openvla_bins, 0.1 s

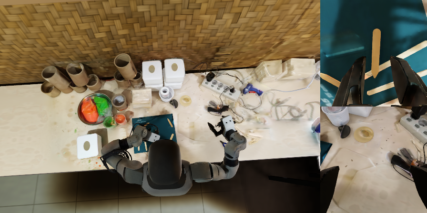R 297 75 908, -35 -51 79, 91 -38 16, 82. L -74 191 1045, 18 37 91, -35 89 -29, 29. Camera 1089, -1 -30 -95

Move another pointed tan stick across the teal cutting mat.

128 128 128 128 128 128 255 128 127 128 128 128 129 90
